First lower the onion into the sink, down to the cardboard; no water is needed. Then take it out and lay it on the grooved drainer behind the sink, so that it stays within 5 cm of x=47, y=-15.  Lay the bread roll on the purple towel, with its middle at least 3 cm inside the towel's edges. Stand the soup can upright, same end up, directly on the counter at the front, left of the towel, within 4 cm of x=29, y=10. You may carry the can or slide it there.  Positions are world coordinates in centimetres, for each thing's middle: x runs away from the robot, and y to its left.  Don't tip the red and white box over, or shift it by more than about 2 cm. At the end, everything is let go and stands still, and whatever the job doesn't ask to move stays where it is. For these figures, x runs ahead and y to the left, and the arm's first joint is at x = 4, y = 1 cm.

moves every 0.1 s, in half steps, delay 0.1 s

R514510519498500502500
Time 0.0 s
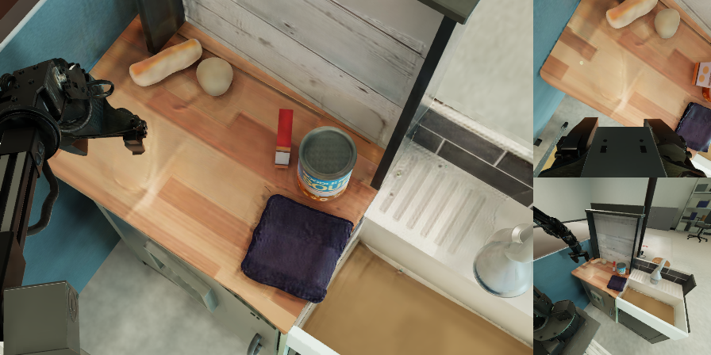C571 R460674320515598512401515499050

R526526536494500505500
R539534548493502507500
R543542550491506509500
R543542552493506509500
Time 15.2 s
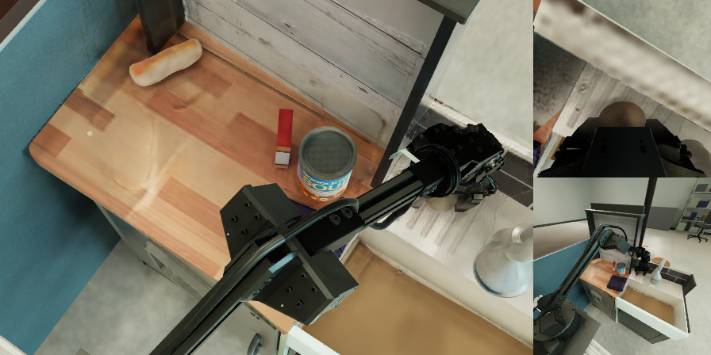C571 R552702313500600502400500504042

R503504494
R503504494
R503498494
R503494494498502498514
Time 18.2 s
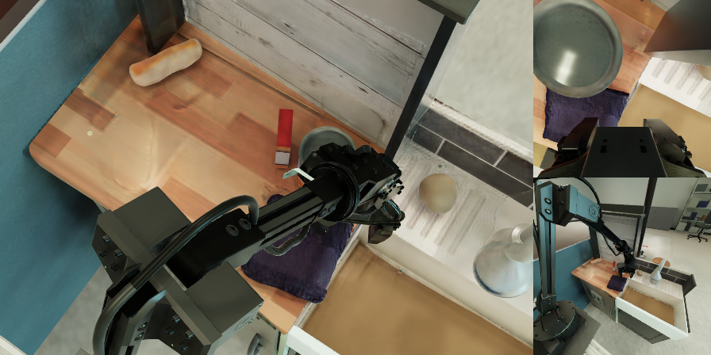C571 R523694302499600497401500511048

R468500519
R477500512502500498500
R488498517
R494500517
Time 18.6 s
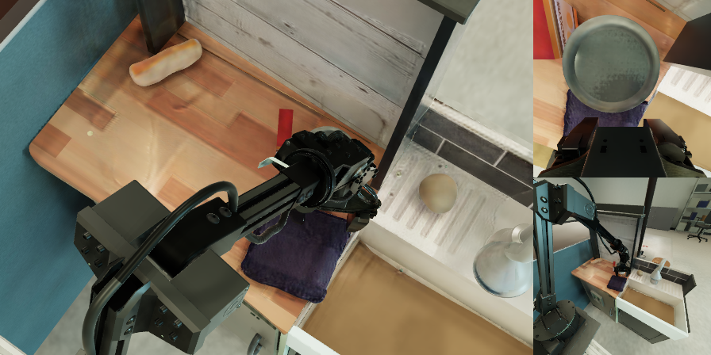C571 R518694305499600497401500511048

R496500519
R496500517
R498500518
R498500518
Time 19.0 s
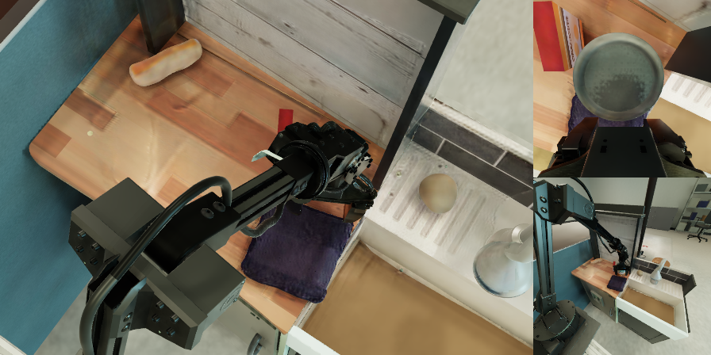C571 R518693308501600499401501511048

R499502512
R496504504
R498504500
R498504500
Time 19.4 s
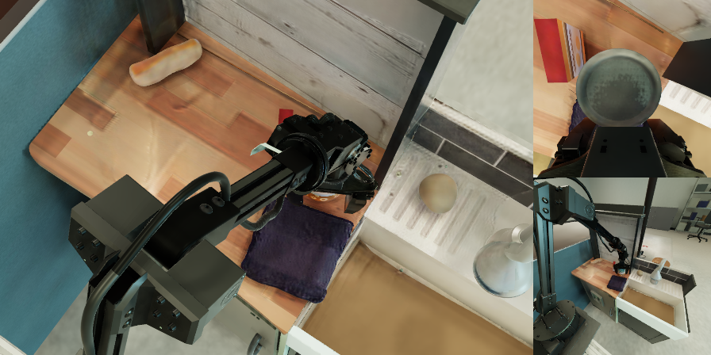C571 R518693310502600500401502511048

R498504500
R496504500
hold
hold
hold
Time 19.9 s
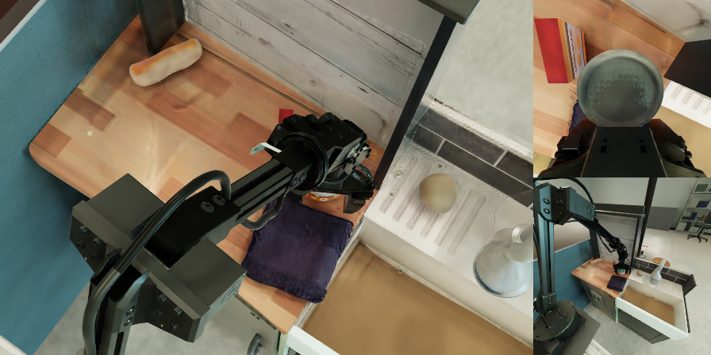C571 R518694311501600500401501511048

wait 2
R501500506
R501500512
R501500508
R501500508
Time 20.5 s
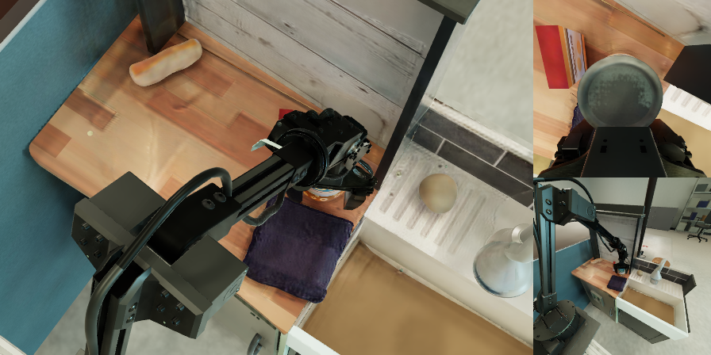C571 R518694312501600500401501511048

R501500510
R499500510
R495502511
R495500507
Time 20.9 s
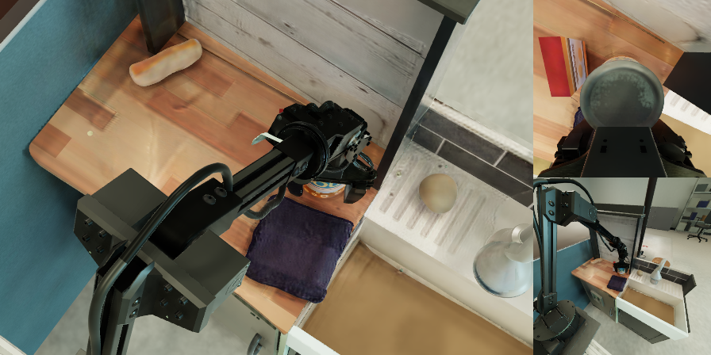C571 R518693314501600500401501511049

R496500504
hold
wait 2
R502502498498500500495
R500502500498500500495
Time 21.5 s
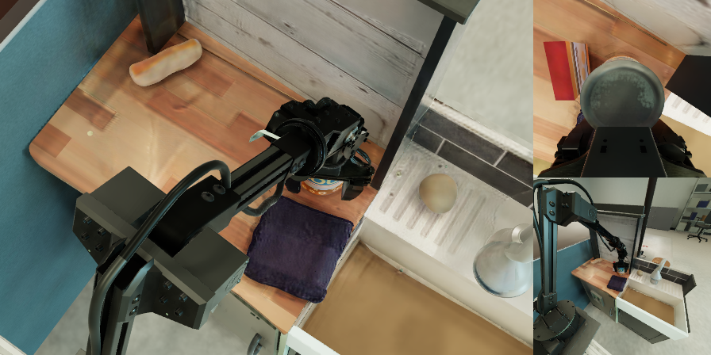C571 R517693314501600499401501511048

hold
hold
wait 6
R497500486508514497505
R493500471515528492505
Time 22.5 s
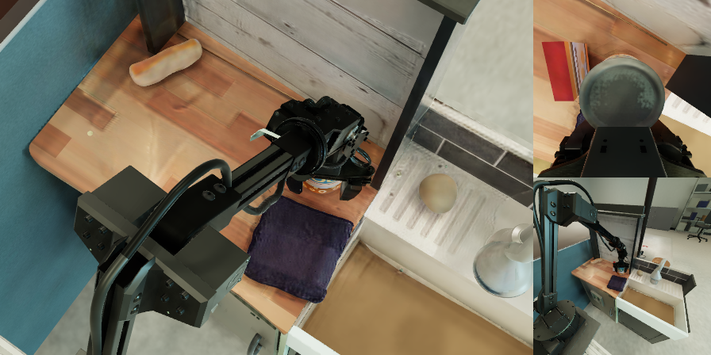C571 R517694314501600499401501511045

R483502470517534490500
R476494478519536490500
R474496499519536488500
R471498513519536488500
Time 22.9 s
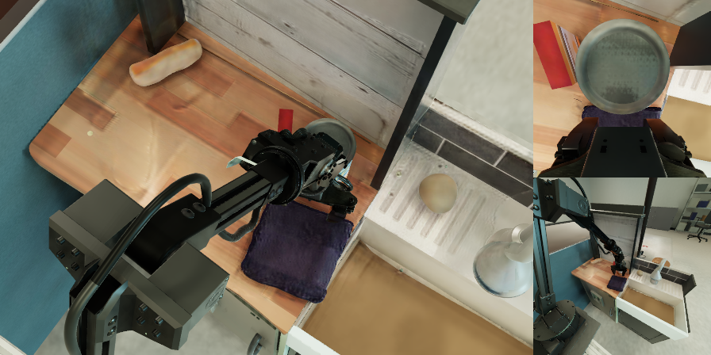C571 R513695309508599507407505536048

R468498525519530488500
R466500525519528488500
R469500527519528488500
R469500527517528490500
